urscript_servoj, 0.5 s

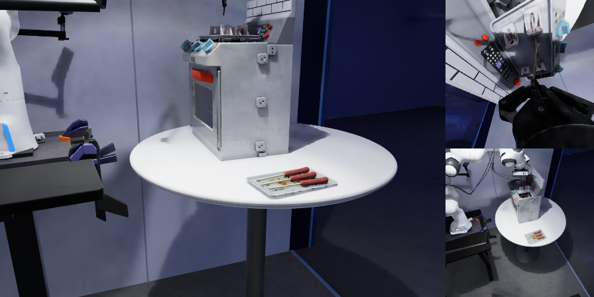R joints -9 9 6 -94 31 117 -75, 686 58 494, 28 45 -84, -87 49 -3, 4. Camera 134 -1094 367, 41 86 -29, 90 -43 0
servoj([-0.1638, 0.1586, 0.1039, -1.6434, 0.5337, 2.0503, -1.3086])
rq_move(242)

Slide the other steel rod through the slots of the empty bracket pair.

servoj([-0.0856, 0.2511, 0.1530, -1.4944, 0.4452, 2.0509, -1.3099])
rq_move(254)
